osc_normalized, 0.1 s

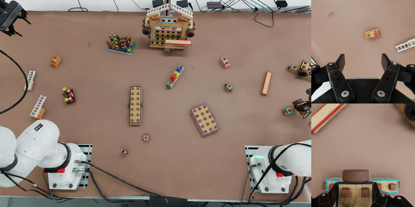R 283 -731 69, 28 1 -96, 33 -94 8, 64. L 582 707 308, 14 -8 -99, -85 50 -16, 70. Camera -49 58 1044, 33 1 -95, 1 -100 -1

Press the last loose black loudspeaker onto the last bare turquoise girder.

[0.009, -0.005, -0.001, 0.000, 0.000, 0.000, 0.48, 0.000, 0.000, 0.000, 0.000, 0.000, 0.000, -0.59]
